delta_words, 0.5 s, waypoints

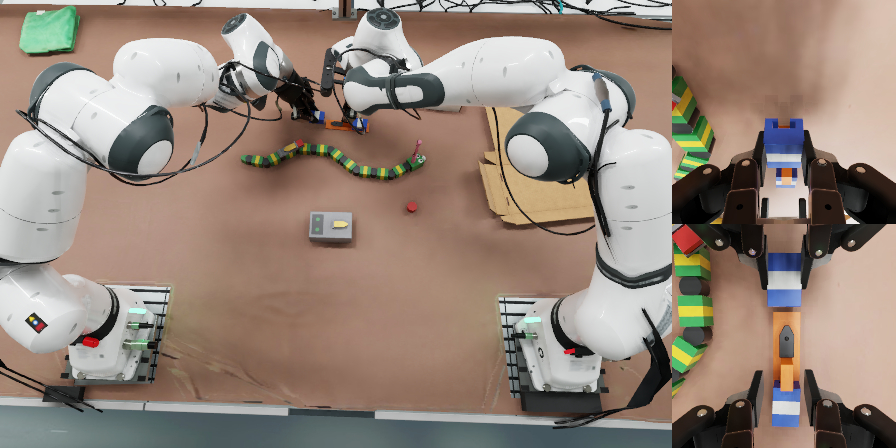R 22 1027 707, -20 98 2, 10 0 99, 36. L -68 1048 717, 45 89 -6, 11 2 99, 29. Camera 1094, -1 94 35, 100 1 0

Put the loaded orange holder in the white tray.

R right 6 down 18 away 1 cw 2 open 8 L right 0 close 28
